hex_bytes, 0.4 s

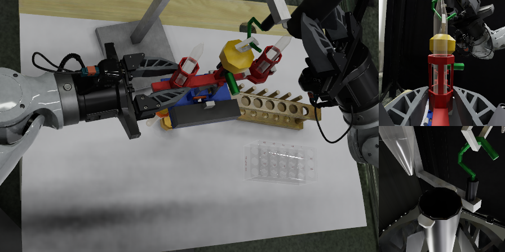R 349 440 302, -76 -36 54, -53 -13 -84, 36. L 228 627 251, 96 -5 27, 26 -14 -95, 29. Camera 924, 35 90 26, 93 -37 0

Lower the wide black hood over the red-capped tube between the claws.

8417987DD7FD82270BFFF800800800800800800FFF
